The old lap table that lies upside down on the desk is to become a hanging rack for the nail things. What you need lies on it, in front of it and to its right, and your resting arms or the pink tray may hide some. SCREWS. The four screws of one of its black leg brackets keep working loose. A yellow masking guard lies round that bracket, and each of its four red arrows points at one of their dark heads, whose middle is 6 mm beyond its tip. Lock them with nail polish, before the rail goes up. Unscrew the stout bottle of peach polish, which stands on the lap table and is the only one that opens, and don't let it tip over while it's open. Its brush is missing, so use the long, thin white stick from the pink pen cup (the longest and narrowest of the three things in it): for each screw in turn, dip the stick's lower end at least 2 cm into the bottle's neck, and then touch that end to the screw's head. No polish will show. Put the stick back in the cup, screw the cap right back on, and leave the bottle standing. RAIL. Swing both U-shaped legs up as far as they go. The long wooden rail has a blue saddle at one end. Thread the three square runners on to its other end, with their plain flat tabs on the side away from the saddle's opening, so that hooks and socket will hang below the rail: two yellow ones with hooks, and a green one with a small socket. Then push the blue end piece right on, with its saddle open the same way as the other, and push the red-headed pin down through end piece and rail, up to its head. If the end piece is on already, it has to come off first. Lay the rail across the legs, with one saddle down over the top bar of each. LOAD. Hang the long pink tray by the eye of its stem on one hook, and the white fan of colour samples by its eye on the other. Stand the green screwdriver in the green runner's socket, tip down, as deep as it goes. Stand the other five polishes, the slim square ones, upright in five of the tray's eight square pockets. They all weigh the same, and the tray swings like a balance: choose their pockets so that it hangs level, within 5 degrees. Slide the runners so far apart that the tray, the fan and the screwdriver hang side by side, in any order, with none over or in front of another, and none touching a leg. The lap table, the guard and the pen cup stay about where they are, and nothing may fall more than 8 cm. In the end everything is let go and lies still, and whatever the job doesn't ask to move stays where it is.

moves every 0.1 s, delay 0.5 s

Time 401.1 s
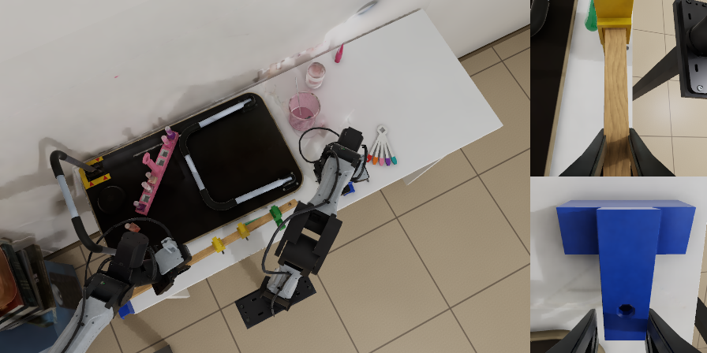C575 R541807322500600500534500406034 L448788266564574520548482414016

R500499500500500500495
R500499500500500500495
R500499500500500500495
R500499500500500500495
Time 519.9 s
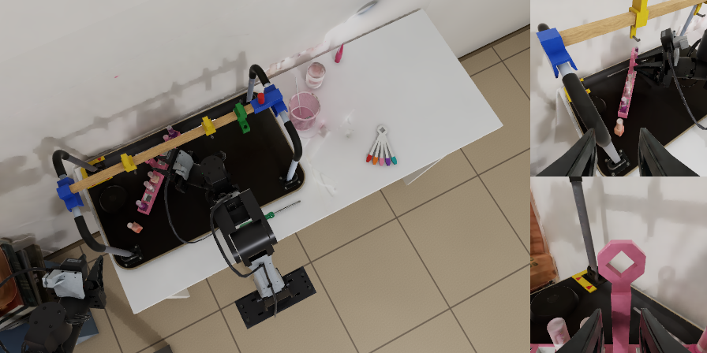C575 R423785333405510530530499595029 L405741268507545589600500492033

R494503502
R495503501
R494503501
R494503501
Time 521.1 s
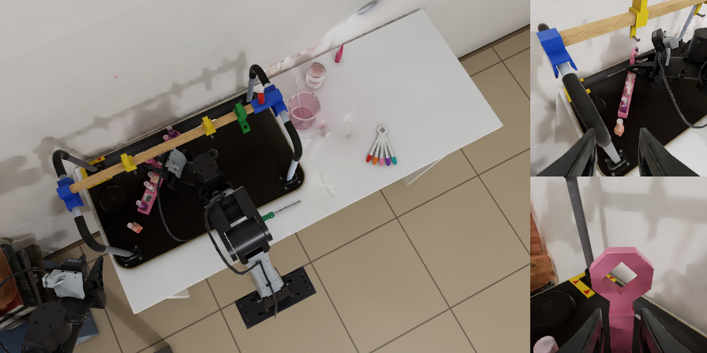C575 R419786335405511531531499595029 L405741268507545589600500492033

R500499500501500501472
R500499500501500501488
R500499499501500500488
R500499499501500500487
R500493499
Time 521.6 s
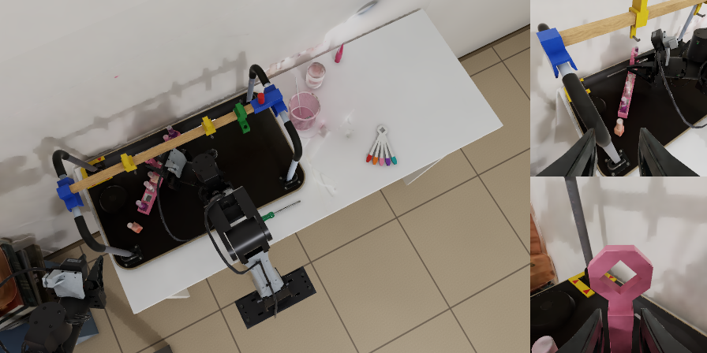C575 R419786335405511531531500595013 L405741268507545589600500492033

R500486499
R500480499
R500474499
R501473500501504501490
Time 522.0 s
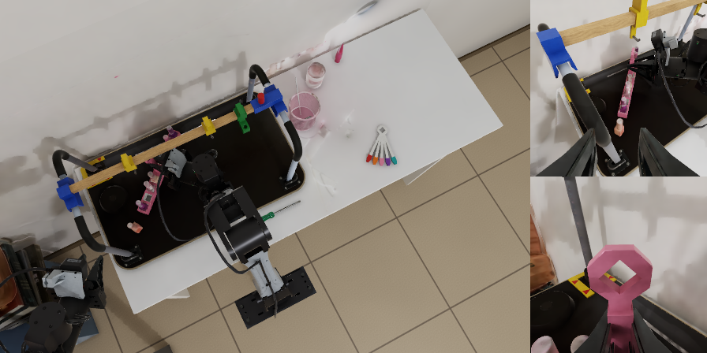C575 R419786335406511531531500595014 L405741268507545589600500492033

R500473502502508502490
R500472502503514503490
R502471502504518503490
R503470501504521504490
R504469501505523504490
R505469498506524505490
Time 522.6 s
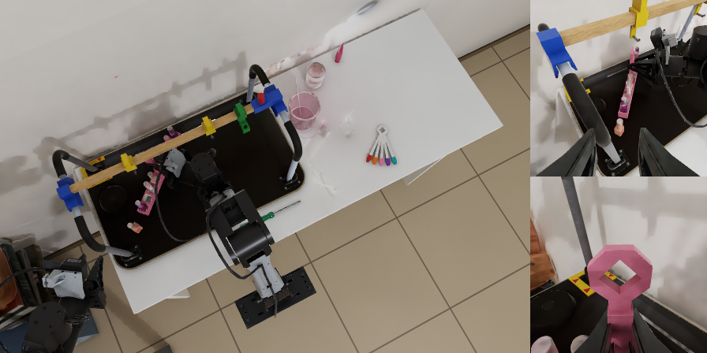C575 R419786335407515533534502594014 L405741268507545589600500492033

R506469495507525505490
R507468494507526506490
R508467494507526507490
R509466495507526508490
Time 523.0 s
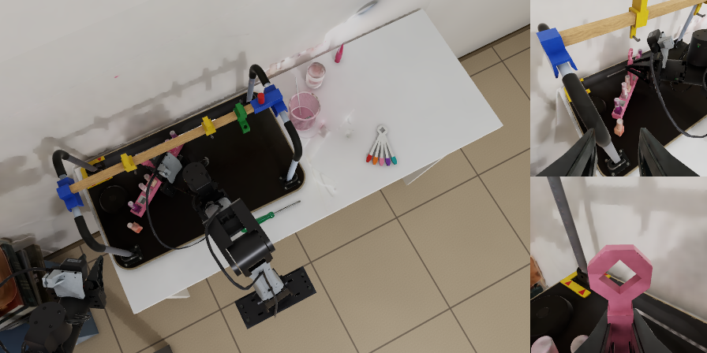C575 R418786332414518547548502588014 L405741268507545589600500492033

R510466496508526508490
R510466497508526508490
R511467497508525508490
R512467498508523508490
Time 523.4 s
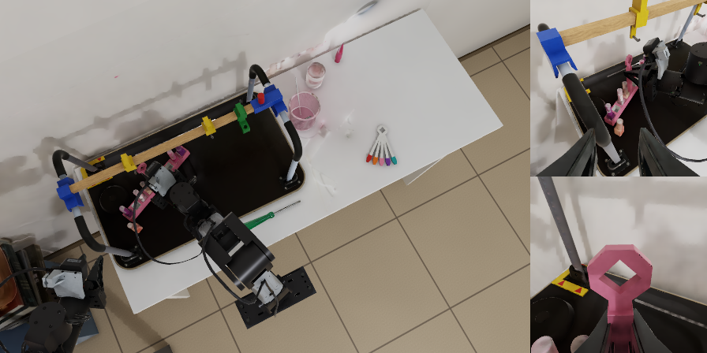C575 R416786326425521563564499577014 L405741268507545589600500492033

R513468499507522508490
R513469501506519508490
R511470503506516508490
R512464501506512508490
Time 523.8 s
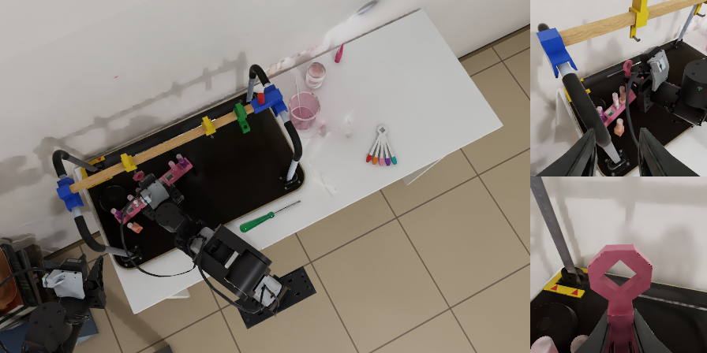C575 R415786321438520576577497563014 L405741268507545589600500492033

R512458499505509508490
R512453495505506508490
R512449493505505509490
R510451496505504509490
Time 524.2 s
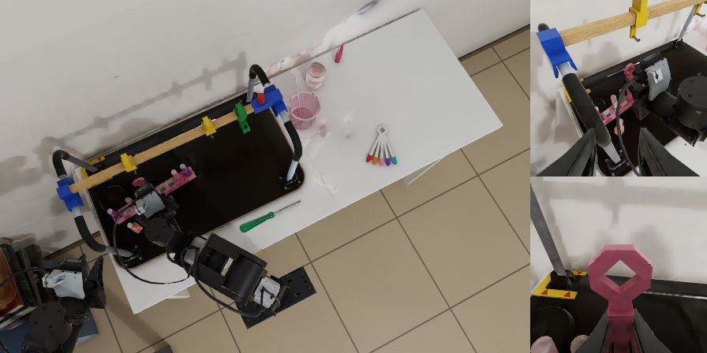C575 R417785318451518585586495550014 L405741268507545589600500492033

R508457500504503507490
R507460504503503506490
R505458506504503506490
R503458507504503508490
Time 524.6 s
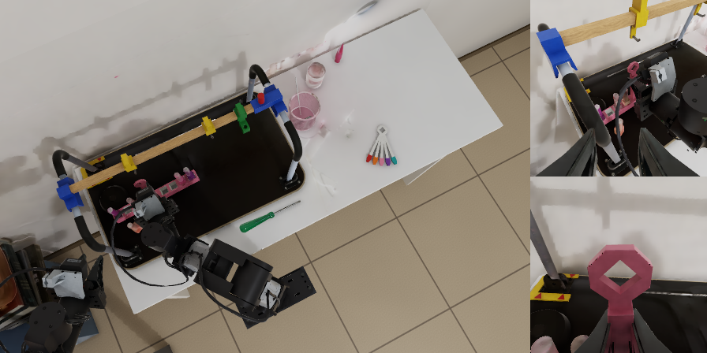C575 R419779317454517587588495547014 L405741268507545589600500492033

R502459506505503510490
R502463505505503510490
R503465505505503510490
R503464506505503510490
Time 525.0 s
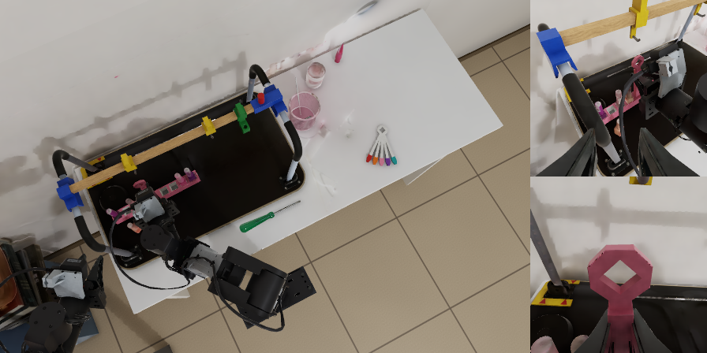C575 R420776315455519587588493547014 L405741268507545589600500492033

R503463506506503511490
R502465505505502510490
R502475504504502508490
R501486504503501505490
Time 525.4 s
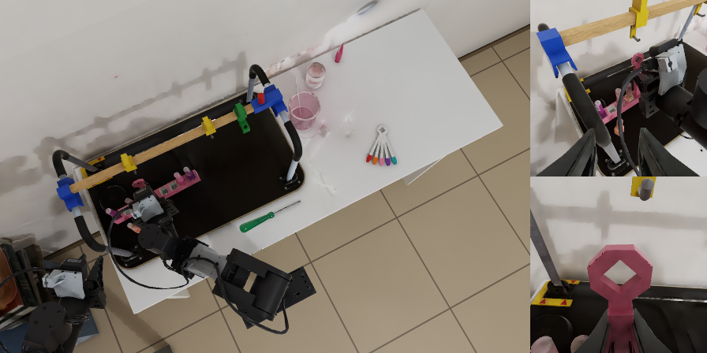C575 R420775315455519587588492547014 L405741268507545589600500492033

R501496503
hold
R499502500
R499504499
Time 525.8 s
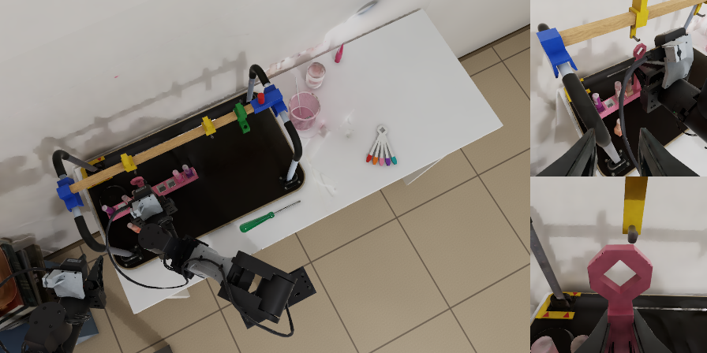C575 R420766316455512589589498545014 L405741268507545589600500492033

R499504499
R499505499
R499505499
R499505499
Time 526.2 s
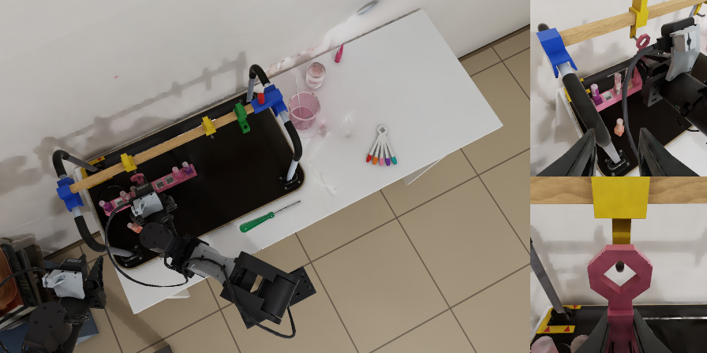C575 R421764317456510589590500544014 L405741268507545589600500492033

R499505499
R499505499
R499504500
R499504501498500499490
R498502504
R498502506
R496502509
R494501511499500499490
R494499509
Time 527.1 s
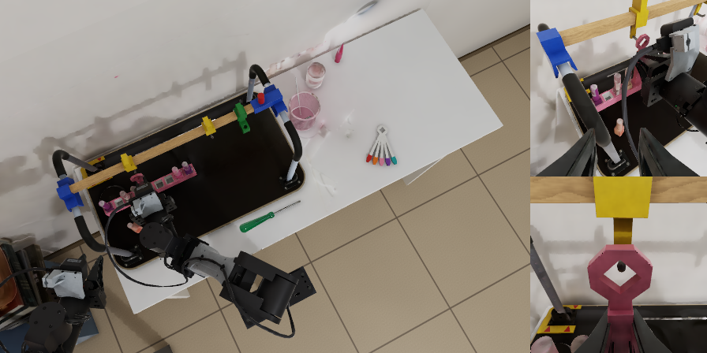C575 R420765317456510589589499545014 L405741268507545589600500492033

R495499508
R495498508
R495498509
R495499507
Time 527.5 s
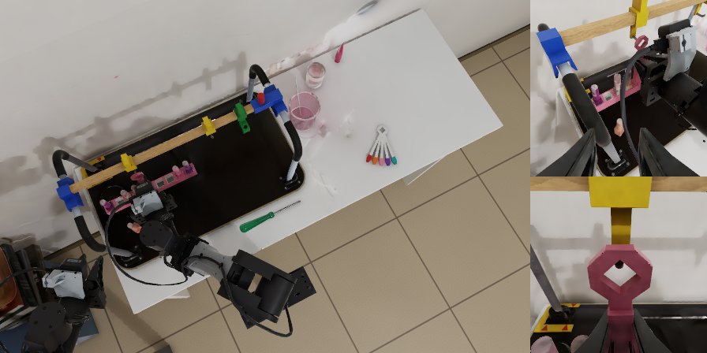C575 R420767319456511589590498544014 L405741268507545589600500492033

R497501504
R497502502
R498501502
R498501502
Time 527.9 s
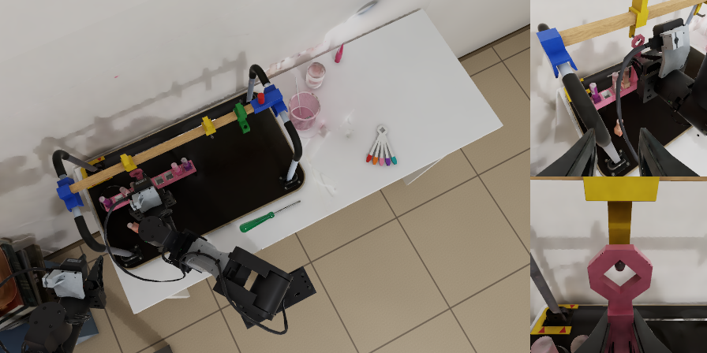C575 R419767321456512589589499545014 L405741268507545589600500492033

R499501501
hold
hold
hold
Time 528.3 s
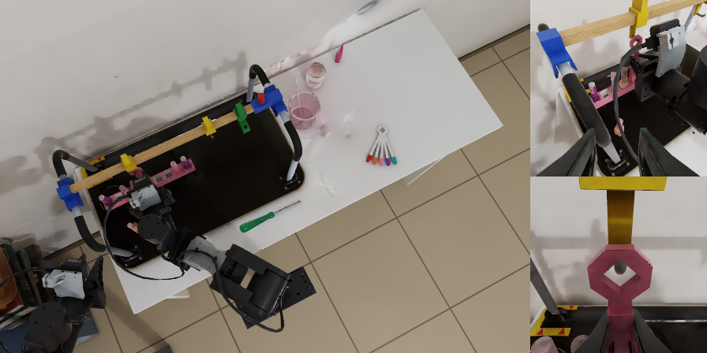C575 R418768322456511589589499545014 L405741268507545589600500492033

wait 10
R500501500500500499514
R500501500500500499513
R500502500500500499512
R502507499
R502509499499500497500
R502509499499500497500
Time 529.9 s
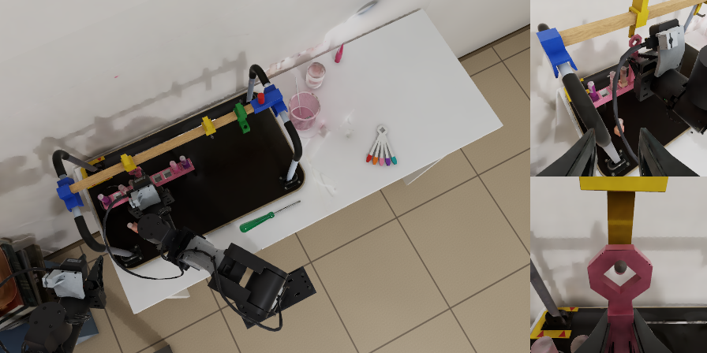C575 R418767322456510589589500545020 L405741268507545589600500492033

R506508491499500497500
R509507483
R512504476
R512494472
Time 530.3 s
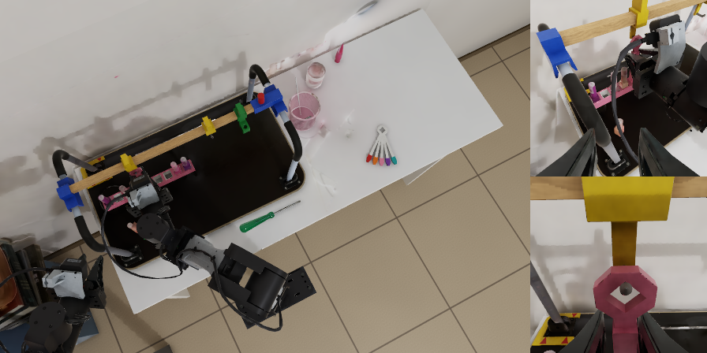C575 R418766322455509589589500545026 L405741268507545589600500492033

R521494471498501501500
R530500472496503500500
R539508473493504499515
R541511474492505498515
R541515475491505498508
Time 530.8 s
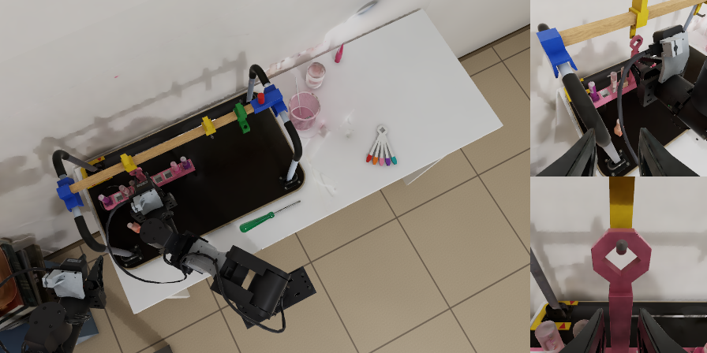C575 R420768317455511589589498545026 L405741268507545589600500492033

R542517477490505497500
R544521478490506496500
R537520483491505495500
R539522491490505494500
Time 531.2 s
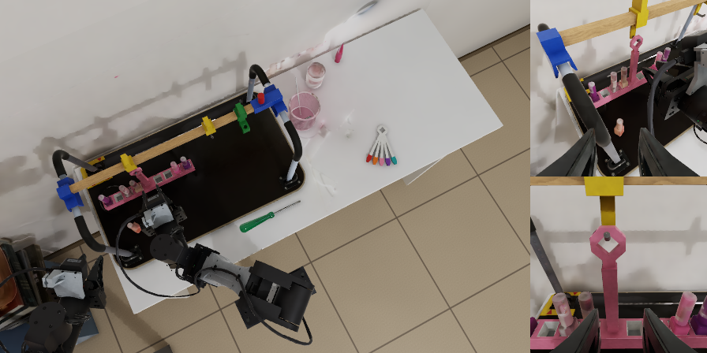C575 R430766309456513589590500544041 L405741268507545589600500492033

R543523499489505493500
R545523502489505494500
R546524506489504494500
R542526506488503493500
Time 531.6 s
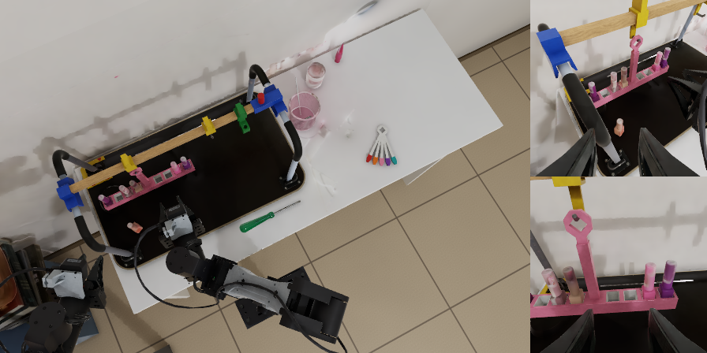C575 R442767302459518589591504541041 L405741268507545589600500492033

R541527507487501493500
R539526506487500493500
R539526505486498493500
R528524501488496493500
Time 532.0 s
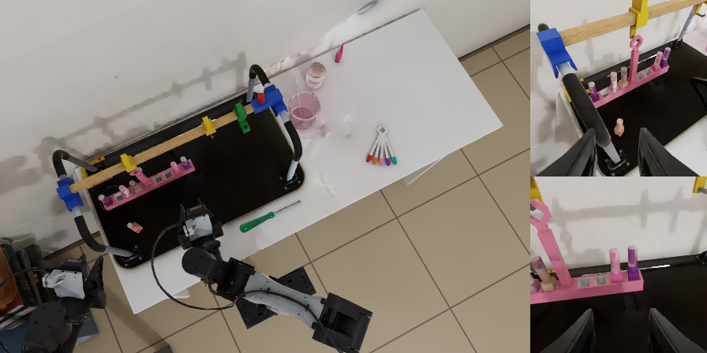C575 R457769304466525591594506533041 L405741268507545589600500492033

R526524501487495494500
R525521501488494495500
R519515500490495497500
R518510500492494498500
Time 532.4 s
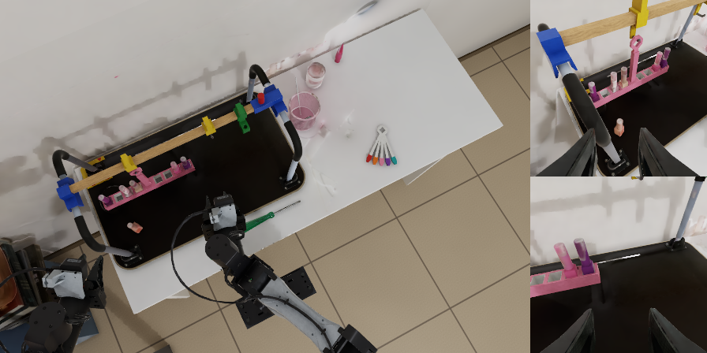C575 R473772310475533591597507524041 L405741268507545589600500492033

R518507502492493499500
R519503504494495499500
R519503505493495499500
R517504505493493499500
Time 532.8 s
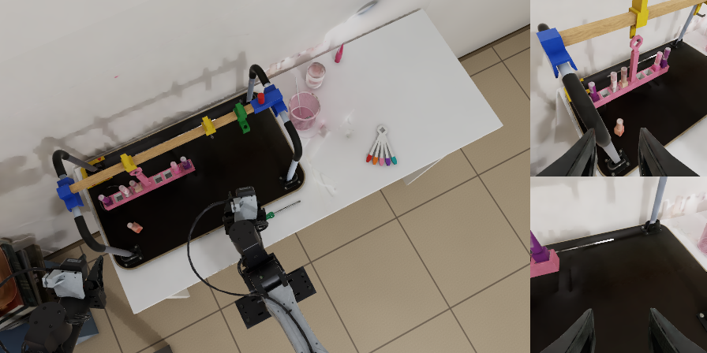C575 R484777312481543588598505518041 L405741268507545589600500492033

R521503506494495499500
R524502507494495499500
R524500508493494499500
R529499510493496499500
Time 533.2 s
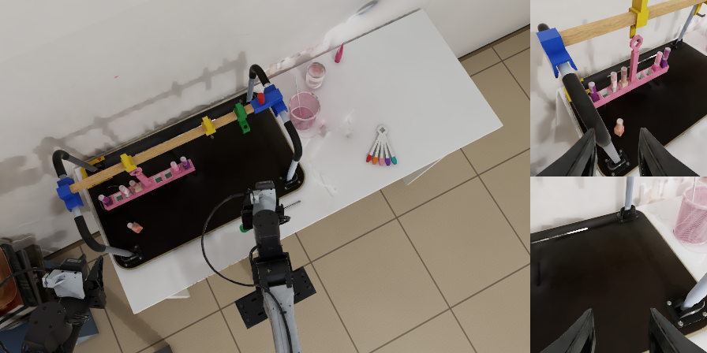C575 R493780314482550585598505518041 L405741268507545589600500492033

R515498507496495500500
R515498506496495500500
R521496506495496500500
R533494511493499499500
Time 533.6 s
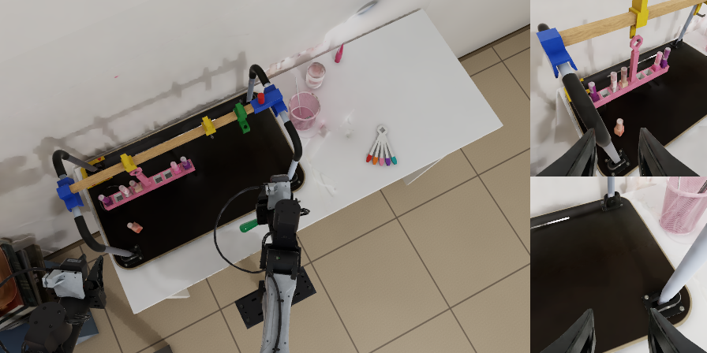C575 R507782318487558580599505513041 L405741268507545589600500492033

R523496508494498500500
R520500505493497500500
R522499505493498500500
R532498509492500500500
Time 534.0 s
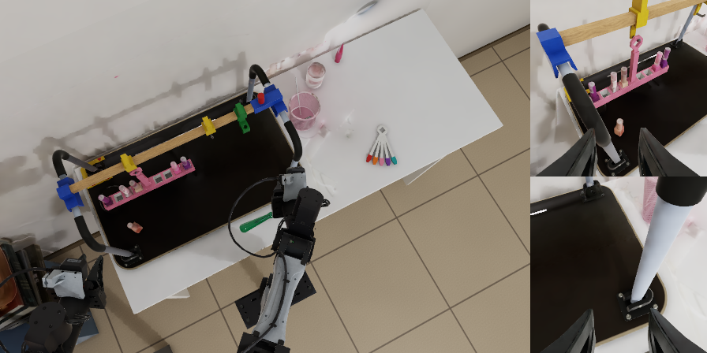C575 R514783320488562577599505512041 L405741268507545589600500492033

R522500506493499501500
R522500504493499501500
R523501505492499501500
R532500508491501501500
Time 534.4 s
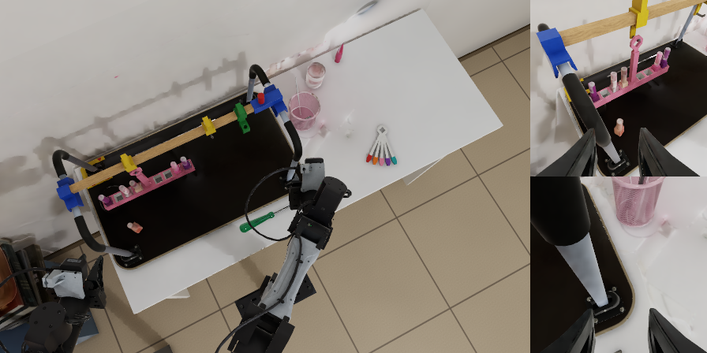C575 R527782325492569572600504508041 L405741268507545589600500492033

R523501505492500501500
R523502503492501501500
R526503503490501501500
R535503506489503501500
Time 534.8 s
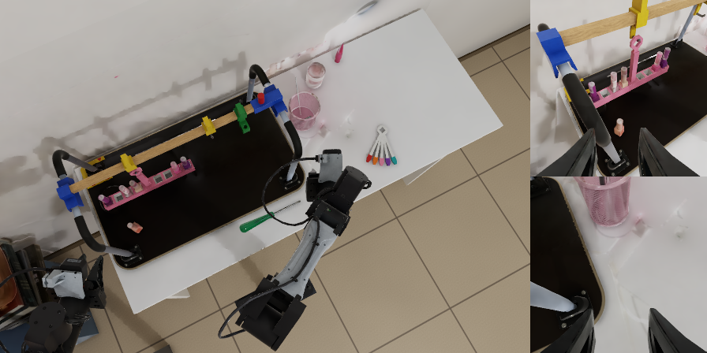C575 R538782329494573568600503505041 L405741268507545589600500492033

R526503503491502501500
R522507503490502501500
R522510506490502501500
R529511512489503501500
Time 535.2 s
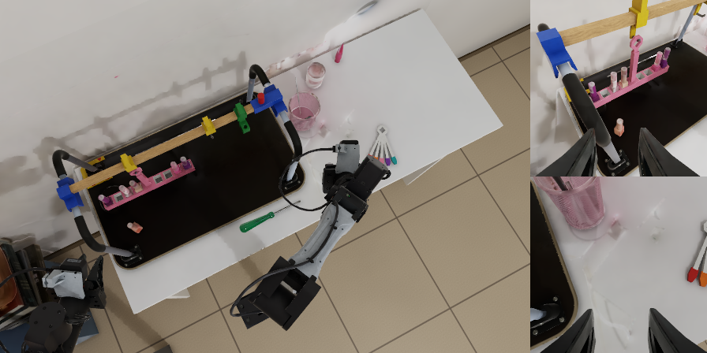C575 R547782332496577564600502503041 L405741268507545589600500492033

R529517516490503501500
R524521518490503502500
R521524520491502502500
R511519513492501502500
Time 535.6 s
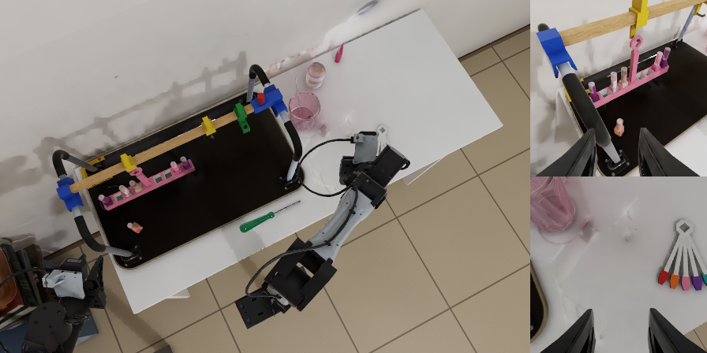C575 R560782338500581559600500500041 L405741268507545589600500492033

R510518515493502502500
R510518518493502502500
R515521526493502502500
R506521519493502503500
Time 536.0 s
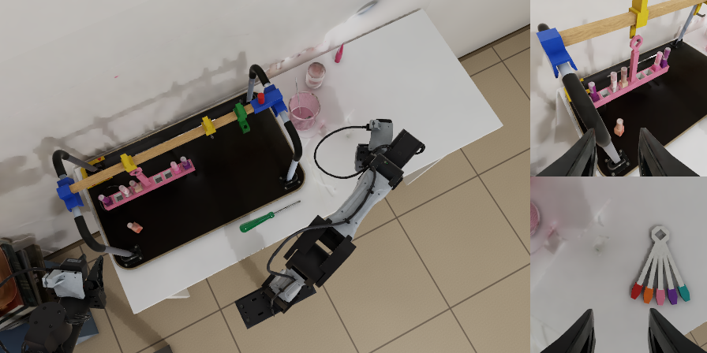C575 R570787345503584554600499497041 L405741268507545589600500492033

R502521515493502504500
R500518512493502504500
R503515515494502504500
R501516513494502504500
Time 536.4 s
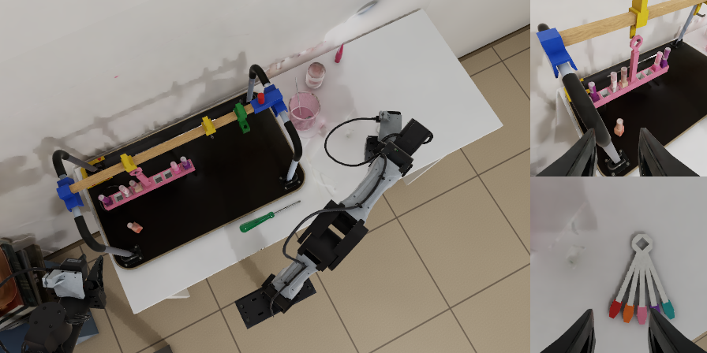C575 R578791352505586551600496495041 L405741268507545589600500492033

R497517508494501505500
R493513503494501505500
R492511502495501504500
R492510502495501504500
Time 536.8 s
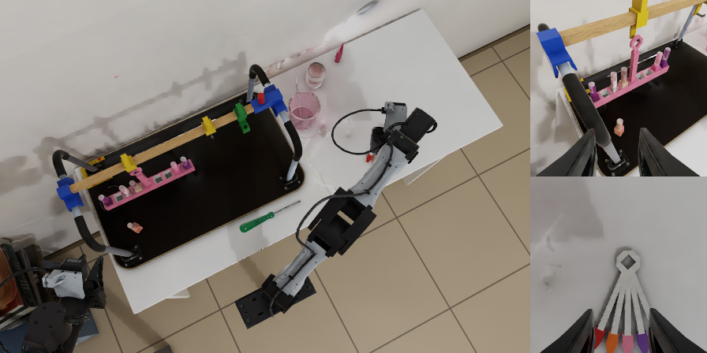C575 R583796358507587549600496494041 L405741268507545589600500492033

R493511504495501504500
R493512505495501504500
R493514504495501505500
R492513503495501505500
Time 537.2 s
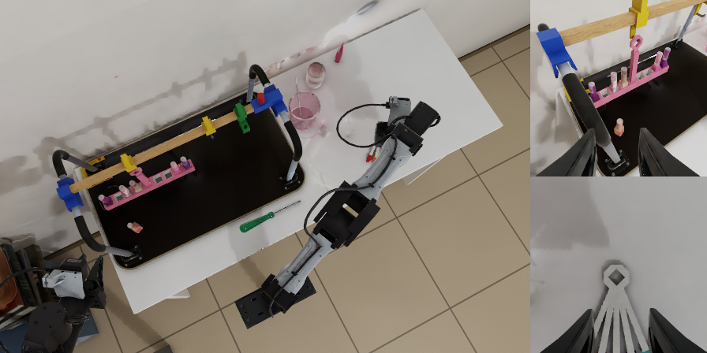C575 R585799361507588547600496493041 L405741268507545589600500492033

R491511501495501504500
R489510499495501504500
R488508498495500504500
R488508499496500504500
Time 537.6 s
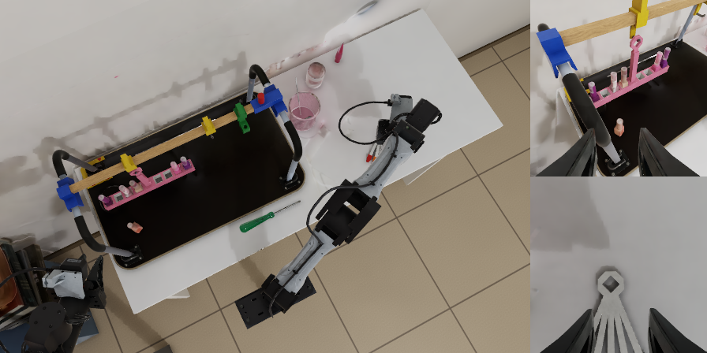C575 R587800363507588546600495493041 L405741268507545589600500492033

R488508499496500504500
R488509498496500504500
R490508499497500504500
R494505499498500503500
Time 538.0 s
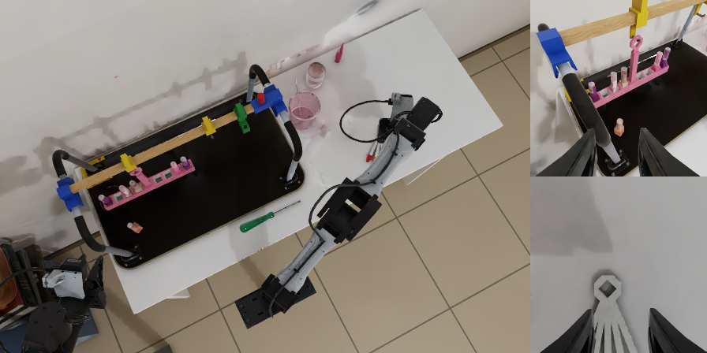C575 R587800364507589545600495492041 L405741268507545589600500492033

R498502499
hold
R500498500
R500498500
